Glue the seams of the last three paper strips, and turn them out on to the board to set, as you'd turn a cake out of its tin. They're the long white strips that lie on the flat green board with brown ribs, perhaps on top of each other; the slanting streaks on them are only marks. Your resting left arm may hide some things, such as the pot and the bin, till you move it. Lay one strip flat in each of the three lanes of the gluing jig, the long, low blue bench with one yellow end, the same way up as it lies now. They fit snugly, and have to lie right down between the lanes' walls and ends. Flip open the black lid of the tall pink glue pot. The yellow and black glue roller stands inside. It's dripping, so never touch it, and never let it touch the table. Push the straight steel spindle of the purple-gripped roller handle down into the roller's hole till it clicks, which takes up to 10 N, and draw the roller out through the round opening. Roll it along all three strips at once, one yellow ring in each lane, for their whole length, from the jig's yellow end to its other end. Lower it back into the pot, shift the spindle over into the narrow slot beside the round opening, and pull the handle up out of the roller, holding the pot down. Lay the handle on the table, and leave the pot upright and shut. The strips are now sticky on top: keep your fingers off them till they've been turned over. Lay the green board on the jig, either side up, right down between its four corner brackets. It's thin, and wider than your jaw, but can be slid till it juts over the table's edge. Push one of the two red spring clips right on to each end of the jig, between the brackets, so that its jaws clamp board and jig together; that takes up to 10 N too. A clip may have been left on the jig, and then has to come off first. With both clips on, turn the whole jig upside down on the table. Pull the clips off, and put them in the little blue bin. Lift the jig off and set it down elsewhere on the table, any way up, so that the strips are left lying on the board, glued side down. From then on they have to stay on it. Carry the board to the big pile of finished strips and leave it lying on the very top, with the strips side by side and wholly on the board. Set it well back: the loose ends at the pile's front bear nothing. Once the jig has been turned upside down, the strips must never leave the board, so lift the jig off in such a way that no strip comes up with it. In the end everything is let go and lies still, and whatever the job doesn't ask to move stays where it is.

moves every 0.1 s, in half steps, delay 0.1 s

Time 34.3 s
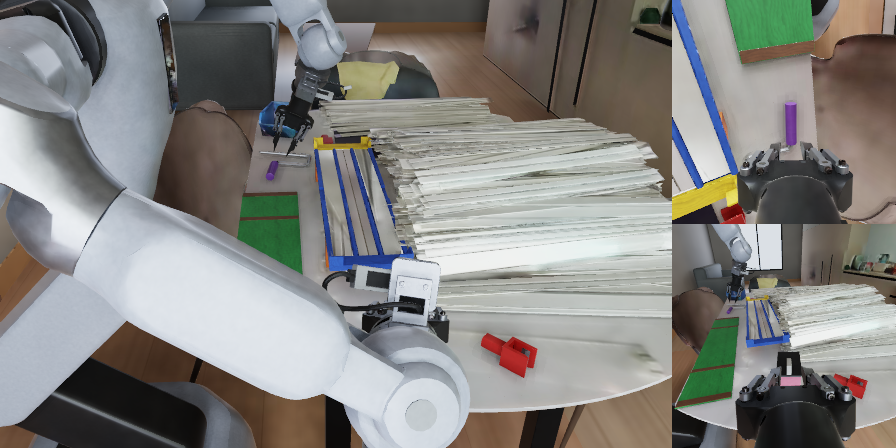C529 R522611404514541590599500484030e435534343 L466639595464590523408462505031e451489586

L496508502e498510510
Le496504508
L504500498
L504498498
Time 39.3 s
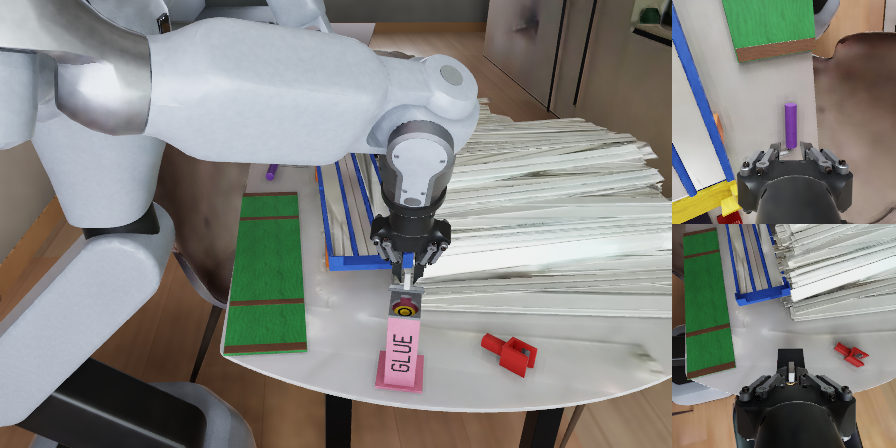C529 R523609415506590543599500485015e438523346 L465641595464590523408462505031e452491588

R502474464540504494500
R502486466550502490500
R498520460554504492500
R496540462556504493500
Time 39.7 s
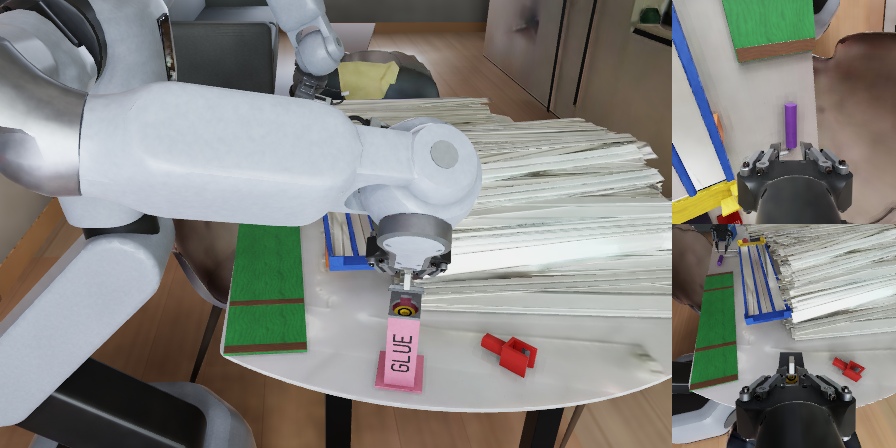C529 R522605410511572569599499485015e430531342 L465641595464590523408462505031e452491588

R496550478558502495500
R500550494560502495500
R502534514536502496500
R502526522514502500500
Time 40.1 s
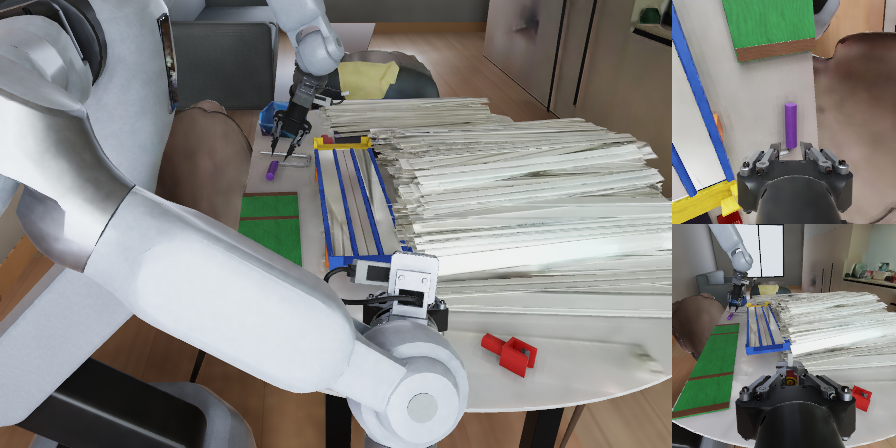C529 R522611409515536592599500484015e437534344 L465641595464590523408462505031e452491588

R510482532508500498500
R506472530
R508466528
R506468532
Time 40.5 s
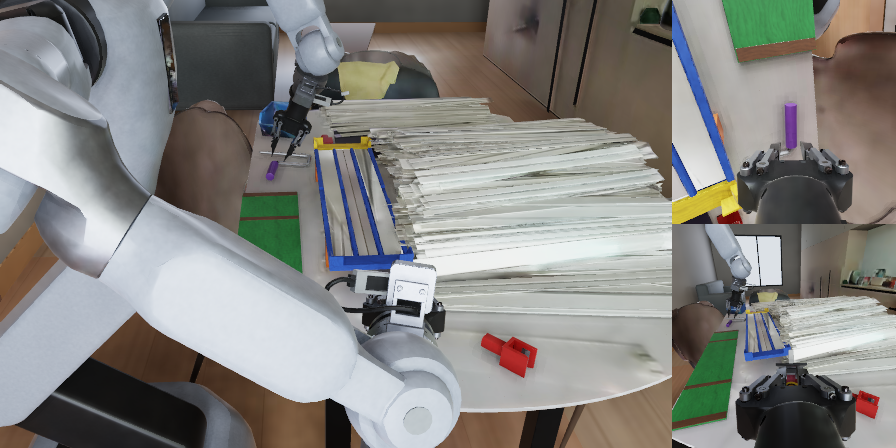C529 R523610414515532593599501484015e439535344 L465641595464590523408462505031e452491588

R506472536
R508476538
R508482538
R506488536
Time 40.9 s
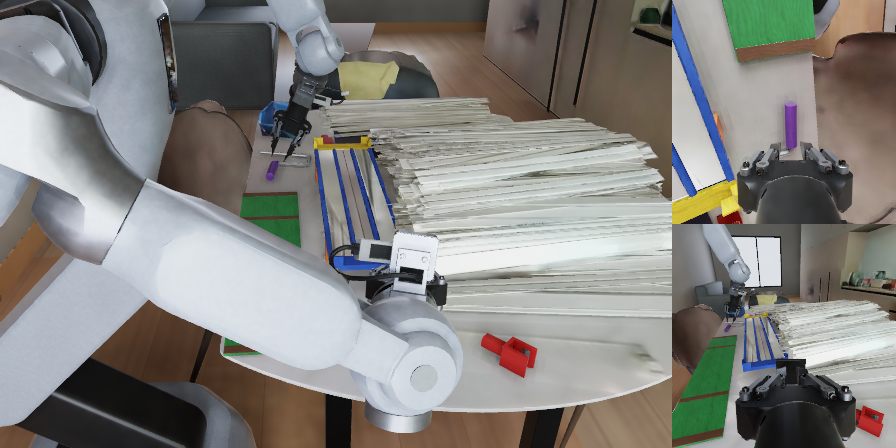C529 R524606420515532593599501483015e438534344 L465641595464590523408462505031e452491588

R502492522
R500494510
R502496502
R502496502
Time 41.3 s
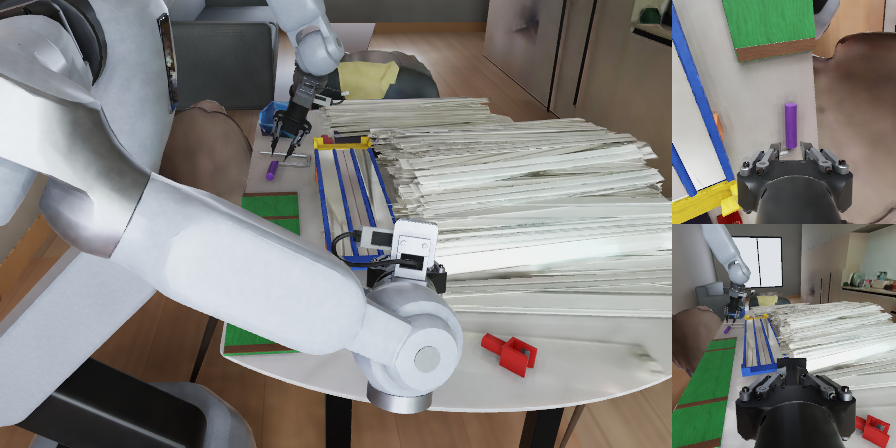C529 R525605424515532594599501484015e438534344 L465641595464590523408462505031e452491588

R502496502
R502496502
R502496502
R502496500
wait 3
R496496480498508500500 L492512504
R492496462498516502500 L486524506
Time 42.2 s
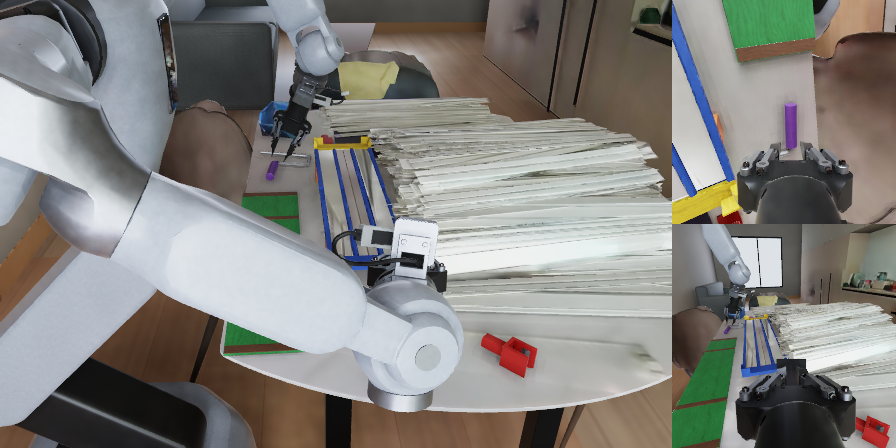C529 R525605423516532593599500483015e436534344 L465641595464591523408462505031e452492588

R481502440498528502500 L482528506
R469512428494536502500 L486524506
R459526434494542504500 L490520506
R458532450496540502500 L492520508
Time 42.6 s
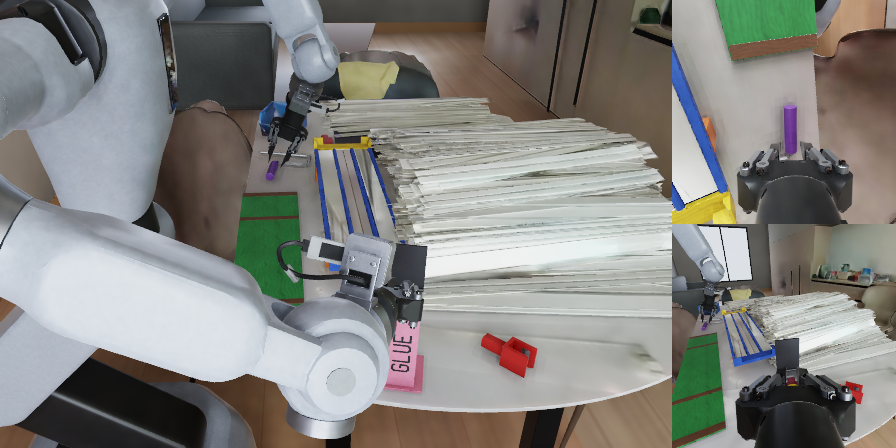C529 R521608409536537586592501461015e414540340 L462645596464590523408462505031e453494589

R456536460496538502500 L494512506
R456540458496538502500 L498504504
R464530472498528502500 L500502502
R474522482498518502500
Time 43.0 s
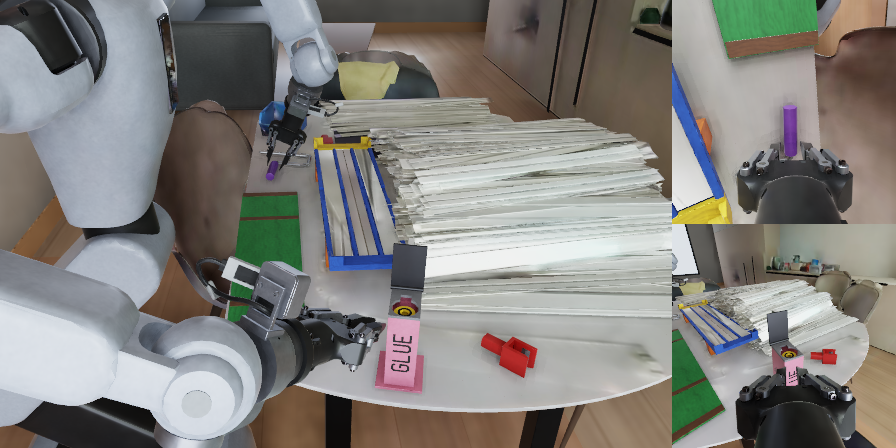C529 R513616399557541571578500437015e389549343 L462647596464590523408462505031e454496589

R488508492498508500500
R494504498
hold
hold
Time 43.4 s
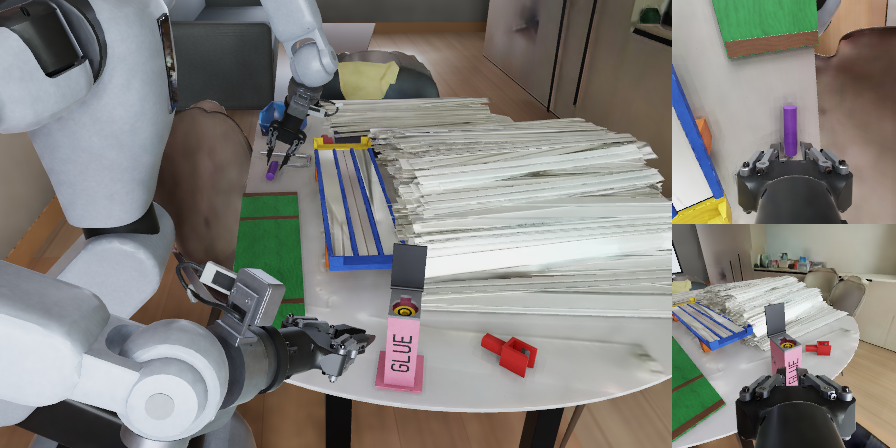C529 R510618397561542567574500433015e382550345 L462647596464590523408462505031e454496589

hold
L500500502500502500477
L500500502500502500477
L498500500500500502485
L498500498500500502487
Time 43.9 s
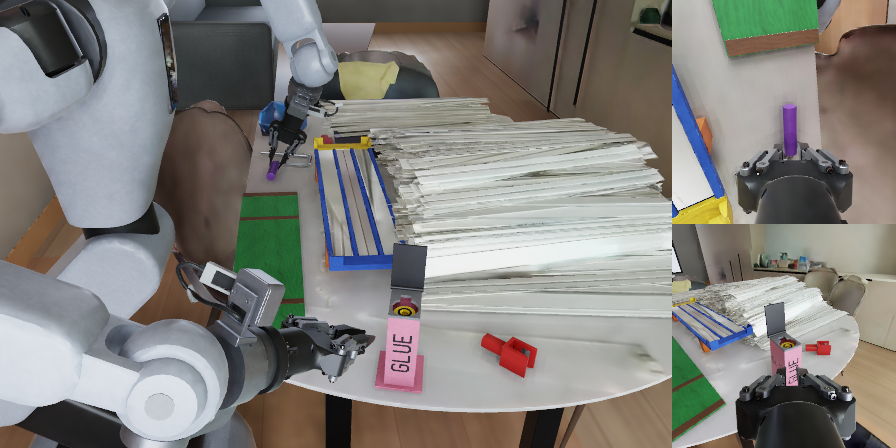C529 R510618397561542567574500433015e382550345 L462647597464590523408462506021e454496589

L498500498500500500487
L500500498500500500487
L498474496
L496448494
L500424486498502498490
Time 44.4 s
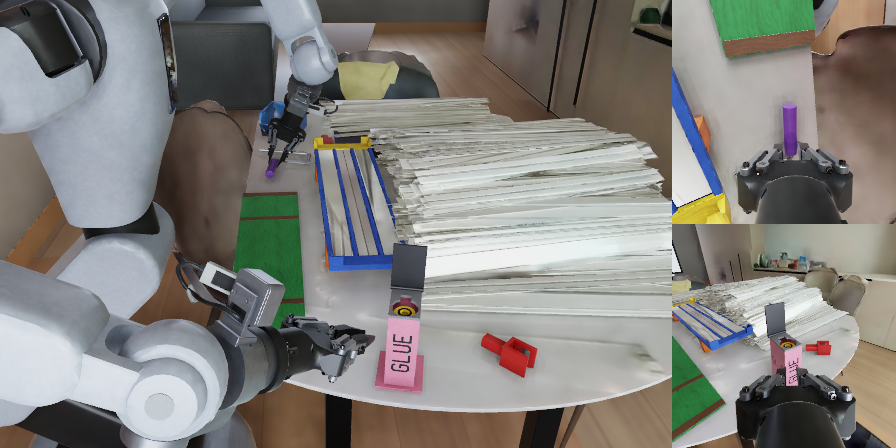C529 R510618397561542567574500433015e382550345 L461644597463590523408461506021e452493589

L500412482496502498490
L508418452486510490490
L515428426478520482490e400446509
L517440398472526478490e390464519
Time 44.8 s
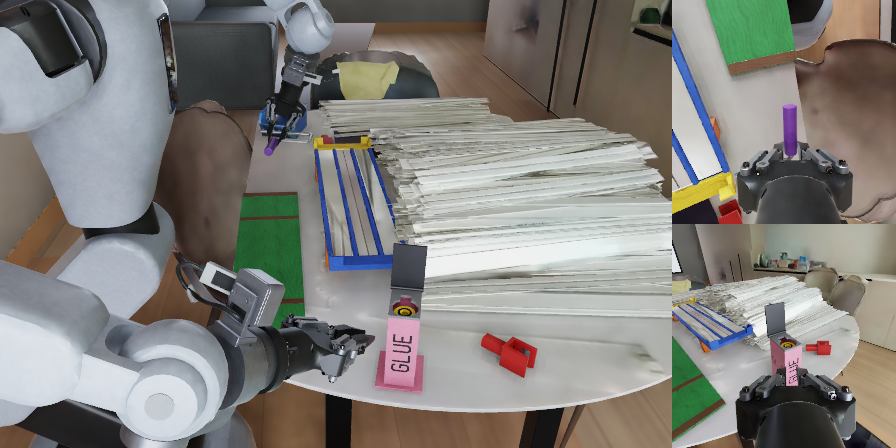C529 R510618397561542567574500433015e382550345 L463628590469593519407467513021e439482587

L521450380466530474490
L525452374464532472490
L523452376464532474490
L523454378464532474490
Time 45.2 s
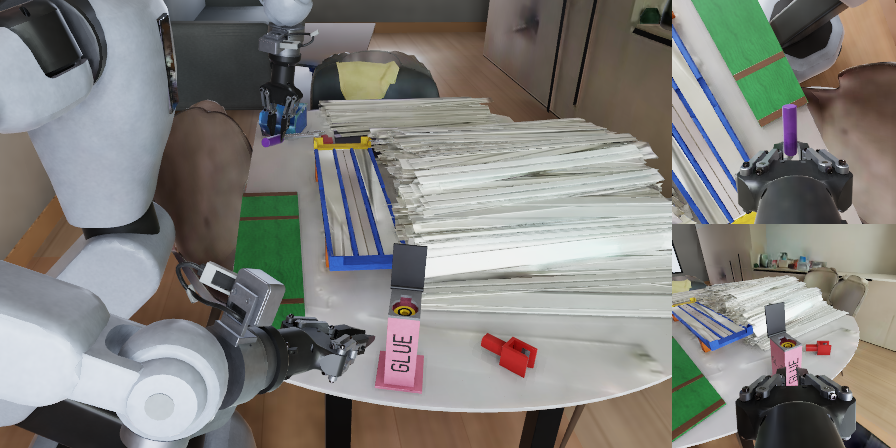C529 R510618397561542567574500433015e382550345 L468618566490599500408490539021e418478592

L523454378464532472490e426534539
L521456376466530474490e442544543
L521460374466530474490
L521464372468530474490
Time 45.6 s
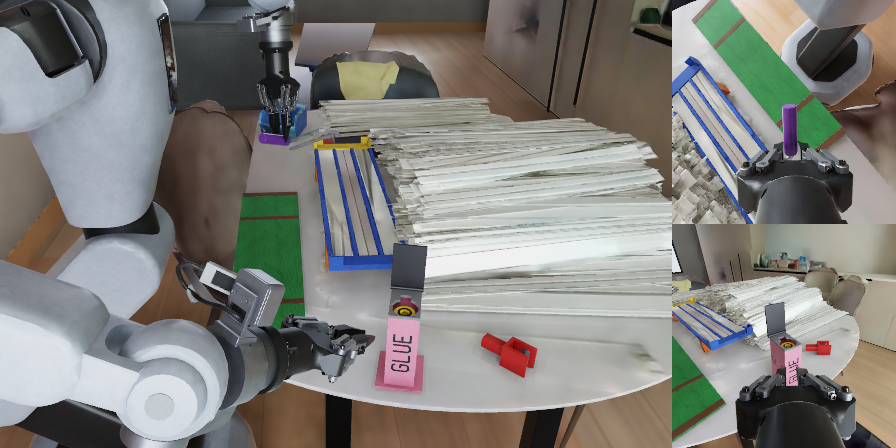C529 R510618397561542567574500433015e382550345 L473609541506597476420520557021e406484599

L517466372468528476490
L515470370470528478490
L513476370470528480490
L511480370472528480490e570548523
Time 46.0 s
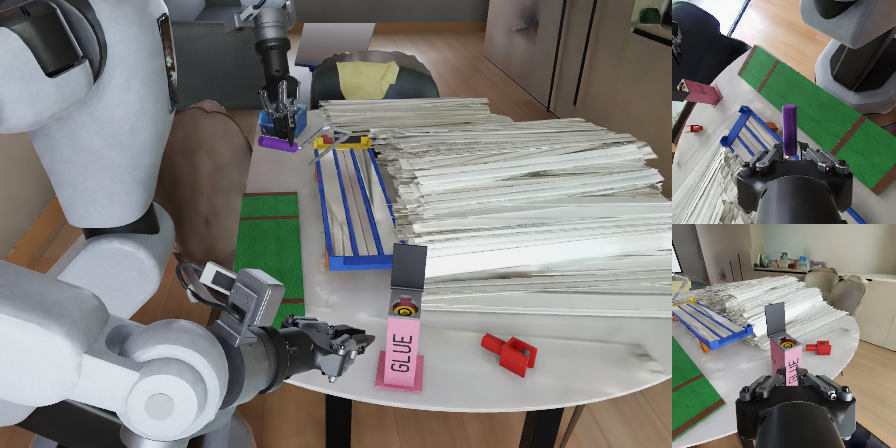C529 R510618397561542567574500433015e382550345 L478603515516587453439546564021e409493605

L509484370474526482490e588534507
L507486366474526482490
L505490368474526482490
L507492372474524482490
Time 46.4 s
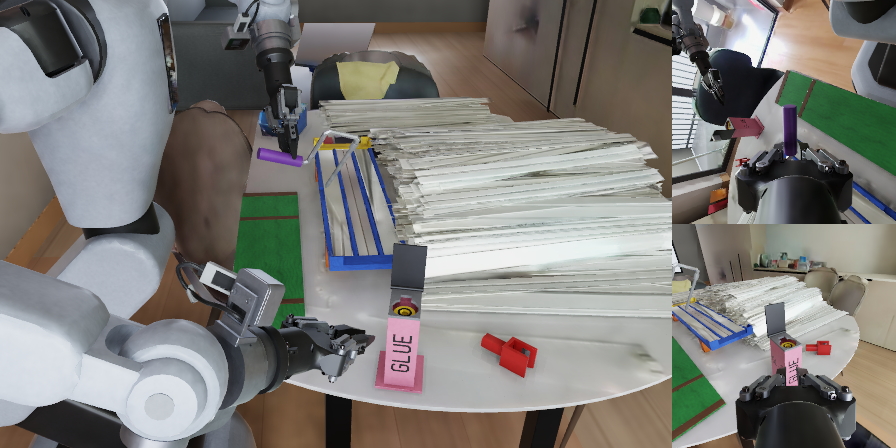C529 R510618397561542567574500433015e382550345 L481598488518572433459567562021e427498605

L507492372476524482490
L507492372476524482490
L509490370476526482490e621542437
L511492372476524484490e615552433
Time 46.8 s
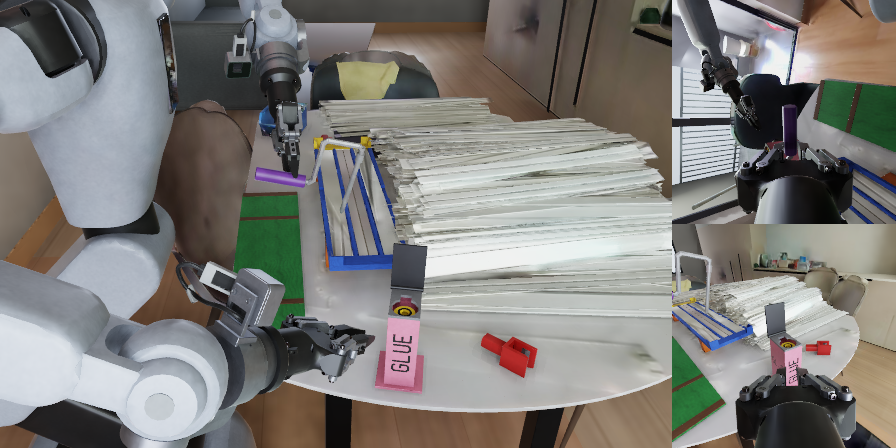C529 R510618397561542567574500433015e382550345 L484596461515556419481582553021e452501593

L513488370474524482490
L517492374476522482490
L525494378478520484490
L541500398486512490490
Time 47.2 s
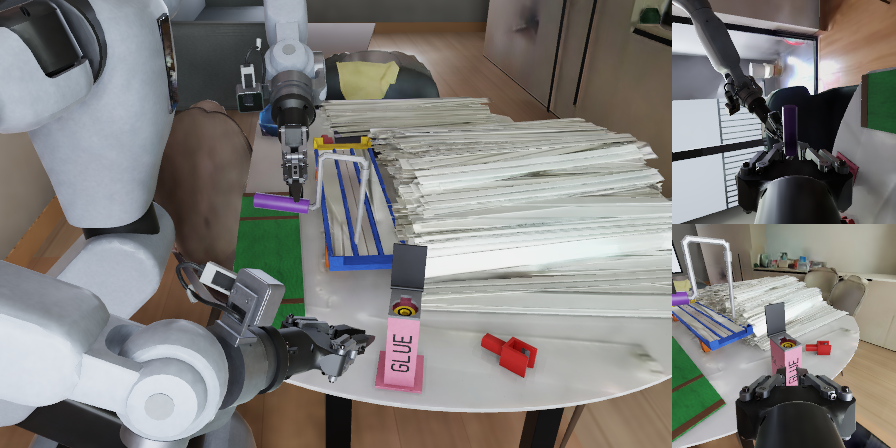C529 R510618397561542567574500433015e382550345 L487594435507539408500592540021e473510578

L553506416492506494490
L561510433e536542448
L561518443e530544456
L542528468
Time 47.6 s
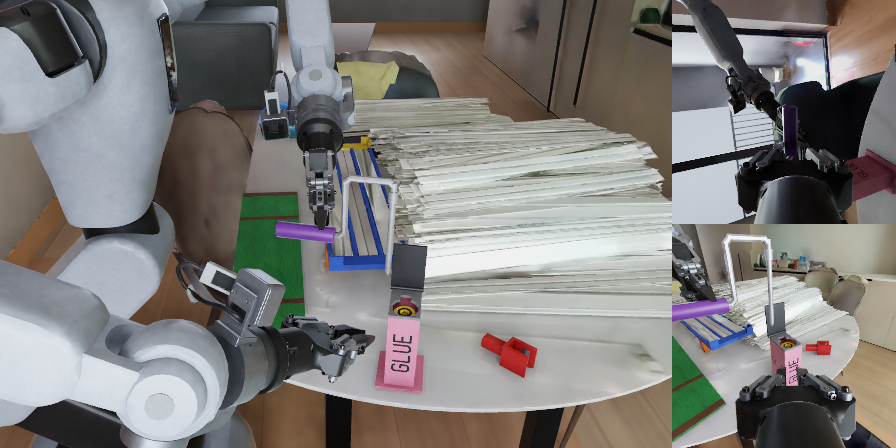C529 R510618397561542567574500433015e382550345 L497596419504535406505594535021e483518565

L522536488
L506526500
L500512500
hold
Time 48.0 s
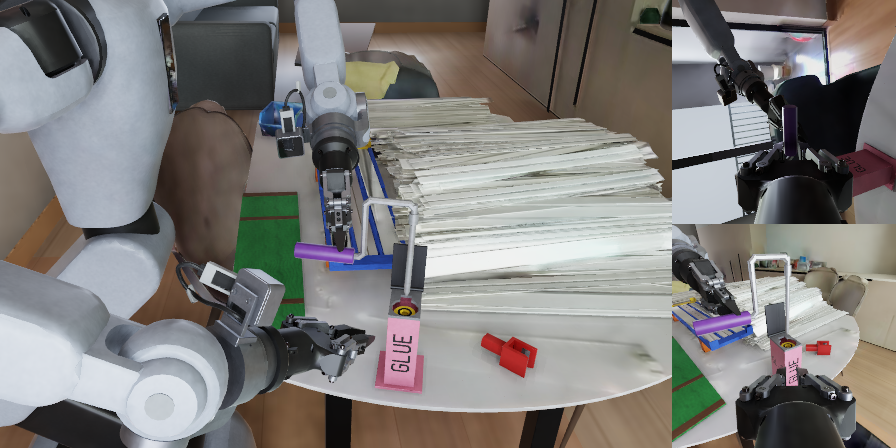C529 R510618397561542567574500433015e382550345 L501601417504534406505594534021e486524561

hold
L496500498
L496500498
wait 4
L498514498
L498528496496498500490
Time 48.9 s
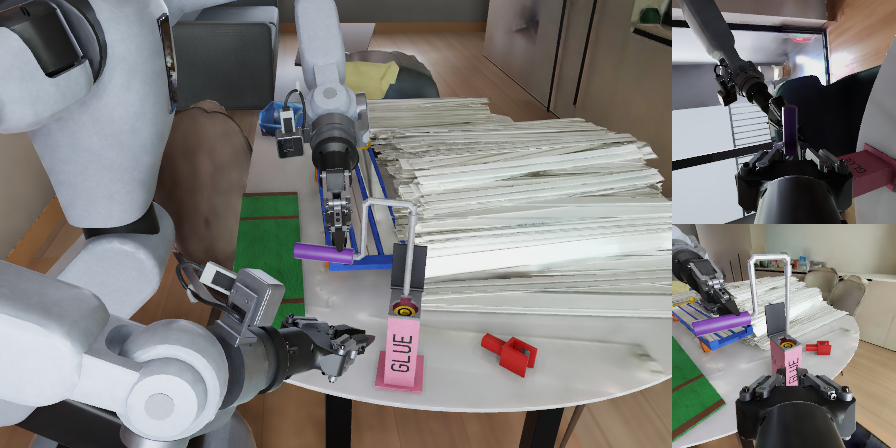C529 R510618397561542567574500433015e382550345 L501601416504534406506594534021e486524561

L500538498
L500538500
L502536498500496500490e504544504
L502542498e502552506
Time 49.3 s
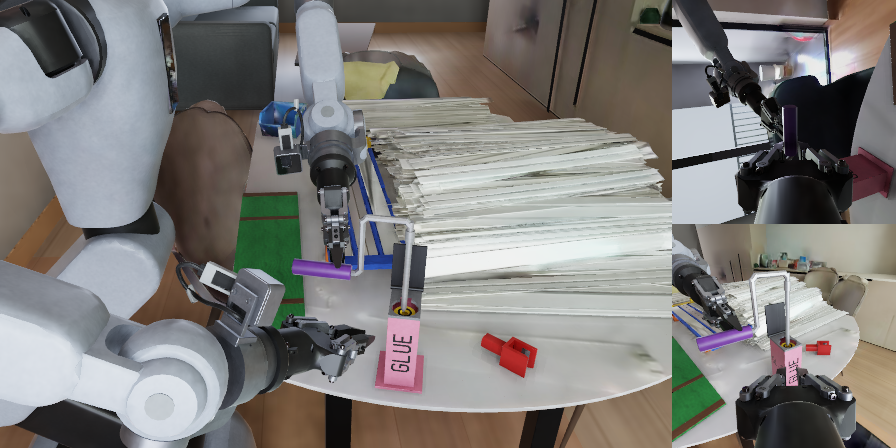C529 R510618397561542567574500433015e382550345 L501608416505533406506594533021e487530559

L502552494500490502490
L506558492500486500490
L494566490500488500490
L496568492500488500490
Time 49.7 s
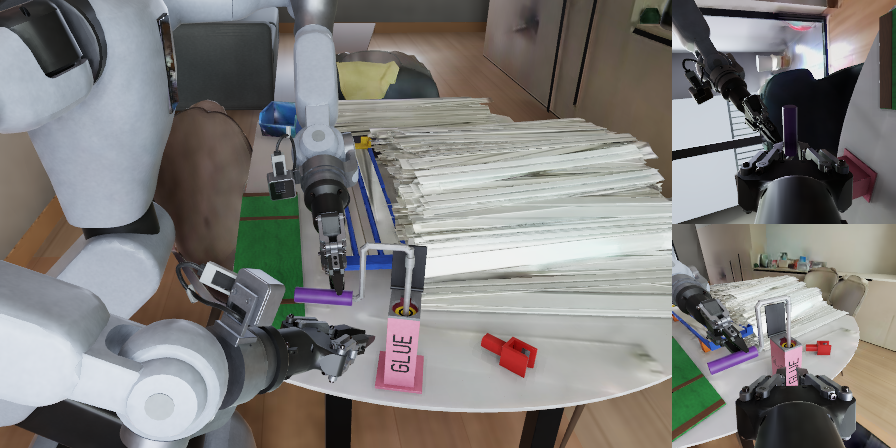C529 R510618397561542567574500433015e382550345 L501618414512532406504594533021e488540558

L496560492500490502490
L496552494500492502490
L500536496
L500526500
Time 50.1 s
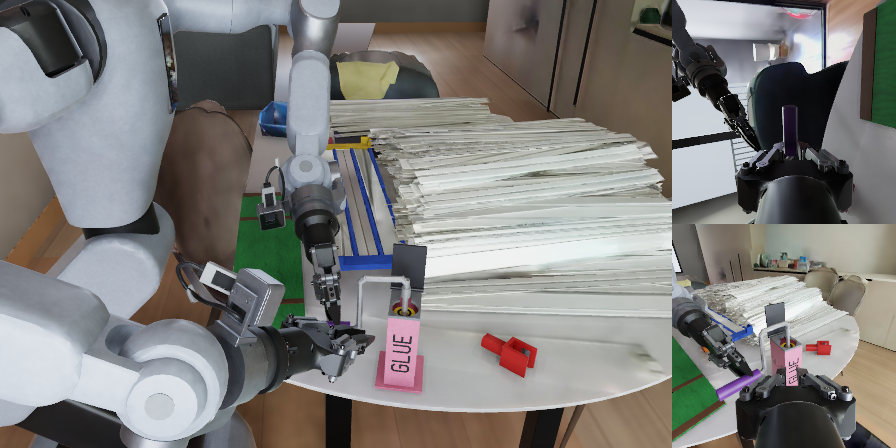C529 R510618397561542567574500433015e382550345 L500629413517532407501594533021e488549554

L504518500
L502518502
L500522502
L498526504
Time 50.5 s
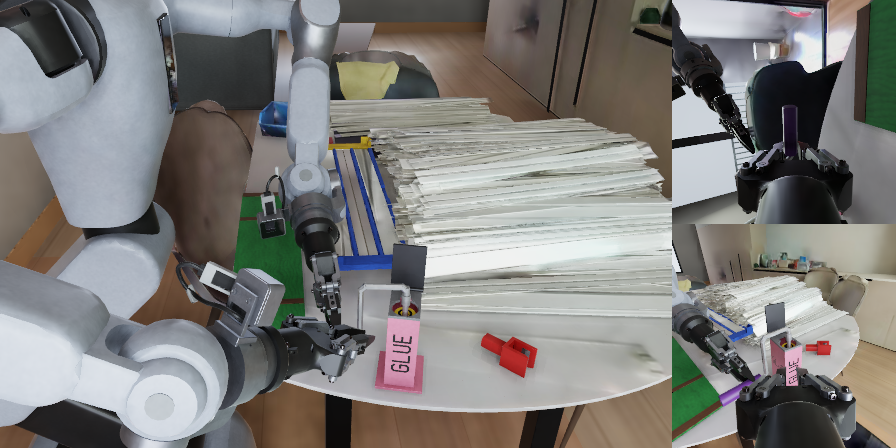C529 R510618397561542567574500433015e382550345 L501631412518531407502595532021e488552553

L496524504
L498520506
L498518508
L498516508
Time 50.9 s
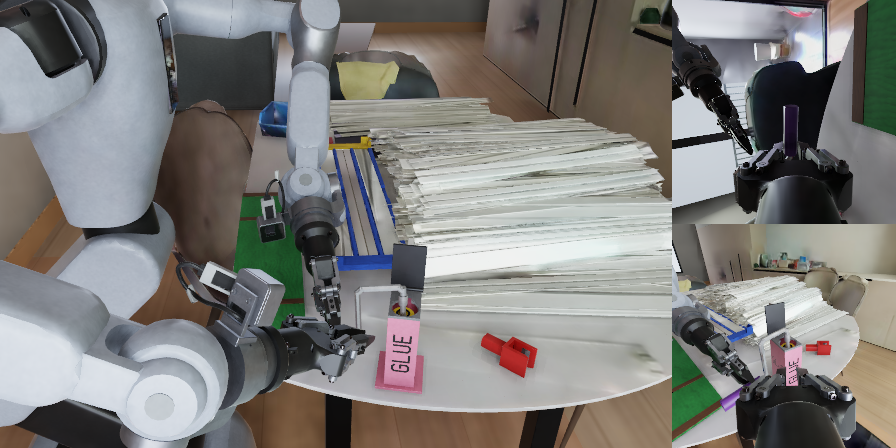C529 R510618397561542567574500433015e382550345 L501632412518531406502595531022e488553553

L500516508
L500516508
L500516508
L500516508
L500518508
L500520508504498504490
L500522508504498506490
L502524508504498508490
L500516506
L502512504e502494494
L502508504e502494494
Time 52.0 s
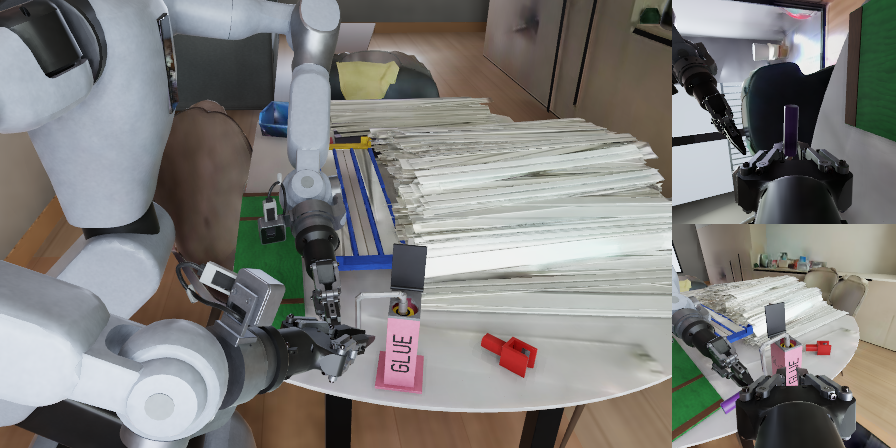C529 R510618397561542567574500433015e382550345 L501635413517533407498594533022e488553553

hold
hold
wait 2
L502496502500502502490
L502492502500504504490
